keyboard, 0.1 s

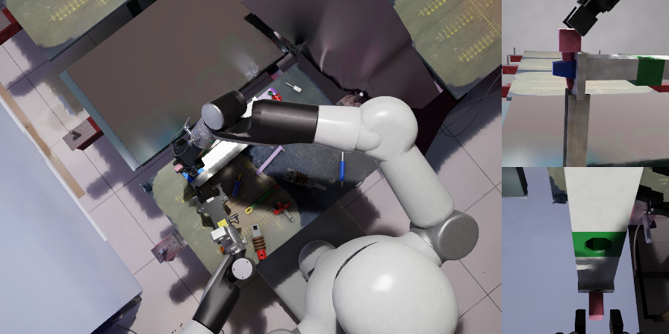R -175 1059 91, -47 79 -39, 64 1 -77, 19. L -131 1218 39, -45 13 89, 89 -7 46, 36. Camera 1302, 0 100 8, 100 0 0

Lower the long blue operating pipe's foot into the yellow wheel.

R> d1 r6 w1 x2 L> d10 f4 w12 k2 l2
